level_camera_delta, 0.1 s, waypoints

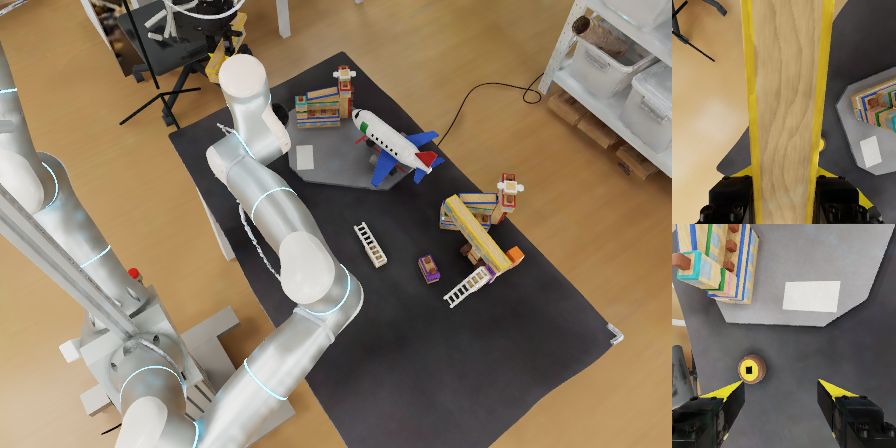R -210 1146 938, -3 94 33, 19 33 -93, 66. L -313 1045 1129, 2 98 -20, 95 -9 -31, 31. Camera 1260, 0 87 50, 100 0 0

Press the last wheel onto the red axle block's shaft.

R490520550486532521501 L460500540517500502469
